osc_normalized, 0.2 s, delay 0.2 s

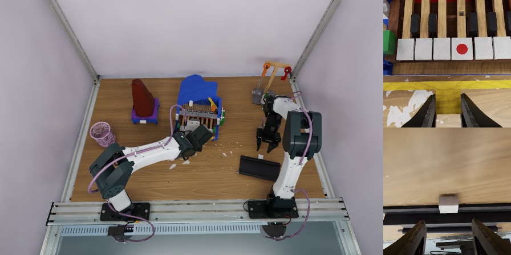R 257 -304 45, -47 12 -88, -26 -97 0, 42. L 289 29 104, 61 -5 -79, -13 -99 -4, 21. Camera -146 26 968, 50 0 -87, -1 -100 -1

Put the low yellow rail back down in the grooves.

[0.000, 0.000, 0.000, 0.000, 0.000, 0.000, 0.06, 0.001, 0.002, 0.001, -0.004, 0.006, 0.008, 0.99]
